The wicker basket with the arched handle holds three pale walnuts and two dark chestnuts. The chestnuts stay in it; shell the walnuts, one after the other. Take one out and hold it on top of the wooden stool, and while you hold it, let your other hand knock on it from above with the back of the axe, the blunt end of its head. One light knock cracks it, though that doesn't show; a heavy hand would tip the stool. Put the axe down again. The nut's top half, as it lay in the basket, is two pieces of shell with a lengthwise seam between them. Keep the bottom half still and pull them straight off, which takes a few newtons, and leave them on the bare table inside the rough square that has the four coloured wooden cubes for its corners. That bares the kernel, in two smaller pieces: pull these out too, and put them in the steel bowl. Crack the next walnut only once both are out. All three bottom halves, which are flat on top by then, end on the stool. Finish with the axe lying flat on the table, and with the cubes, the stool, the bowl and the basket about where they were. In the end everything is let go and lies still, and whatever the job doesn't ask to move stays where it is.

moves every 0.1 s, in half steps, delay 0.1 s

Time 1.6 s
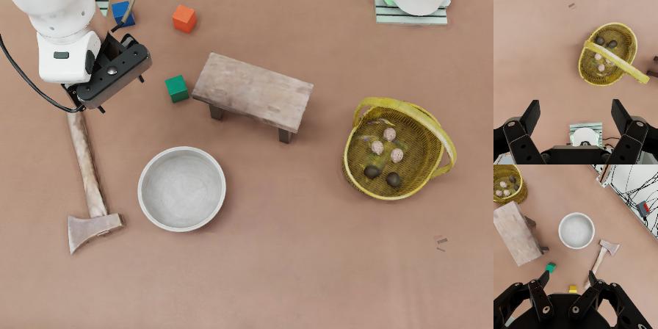C572 R440677343505600496427501431088e374595448 L618650330502600504401501514088e622590447

R559508481496482501500
R526500479496490501500
R506494479496494501500
R502490483496496501500
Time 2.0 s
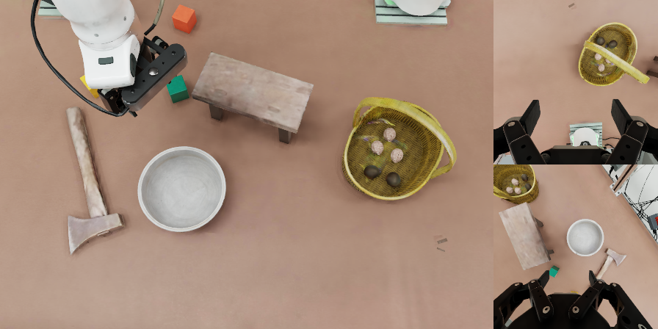C572 R450680343506600497433502426088e378597443 L618650330502600504401501514088e622590447

R500490484
R501494489
R501498492
R502502496
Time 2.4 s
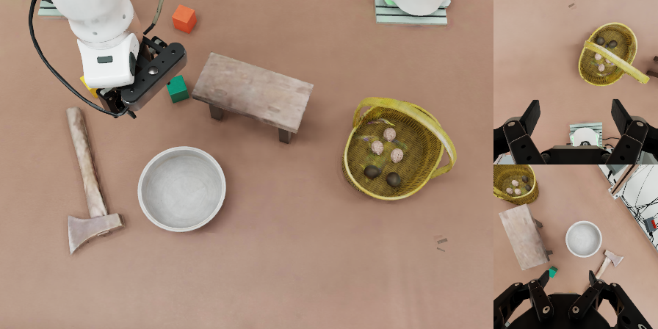C572 R450678341506600495434500425088e378597443 L618650330502600504401501514088e622590447

hold
hold
hold
hold
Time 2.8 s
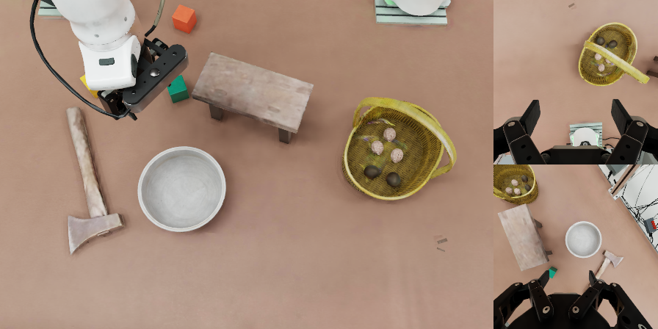C572 R450679341505600495435500424088e378598442 L618650330502600504401501514088e622590447

hold
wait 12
R512506498499496498500
R526512494499494496500
R560528482497486493500
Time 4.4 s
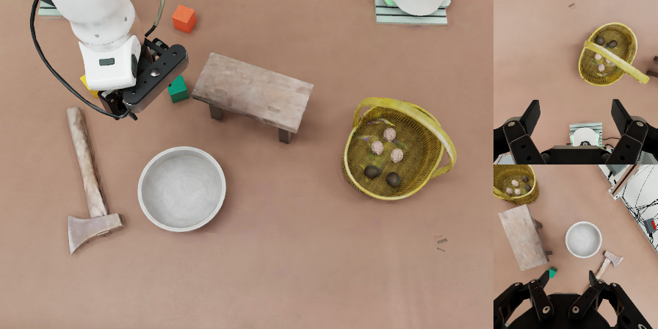C572 R450678341506600495435500424088e379598442 L618650330502600504401501514088e622590447

R593544468496478488500
R632564453492470483500
R658576441491466479500
R676584435490464478500
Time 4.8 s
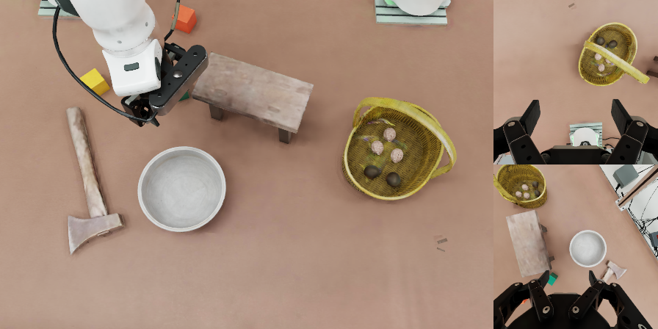C572 R462683339512599493443501418088e381601438 L618650330502600504401501514088e622590447

R682586432490462478500
R682584429490462478500
R682582429490462478500
R669574432490464478500
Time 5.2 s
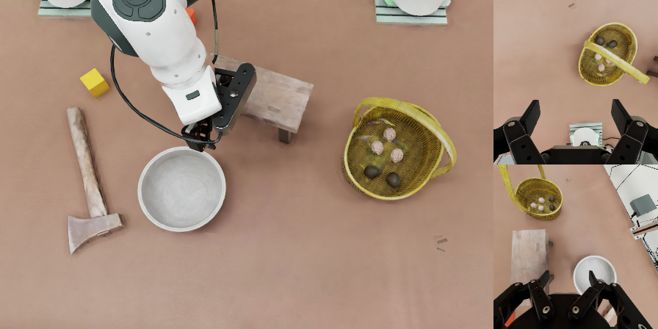C572 R486695332524597492460502409088e390613426 L618650330502600504401501514088e622590447

R656568435489468480500
R624554446492476483500
R597540458493482488500
R564524474497488493500
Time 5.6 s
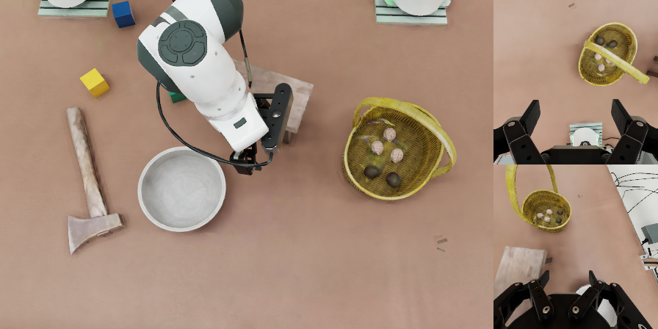C572 R506704324534594492474501404088e400631416 L618650330502600504401501514088e622590447

R538512487497492497500
R522504498499494498500
R514502504
R512504508
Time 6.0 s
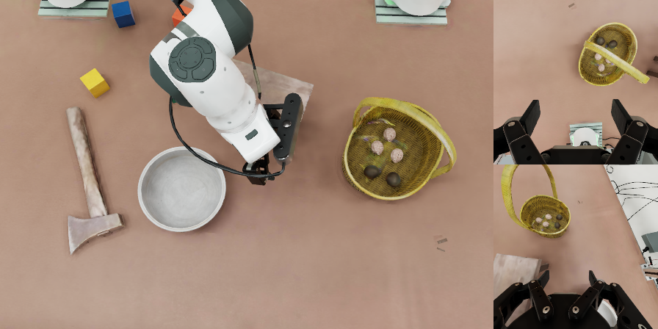C572 R511706320537592491476500403088e404639414 L618650330502600504401501514088e622590447

R512506511
R510506510
R509508505
R506506501
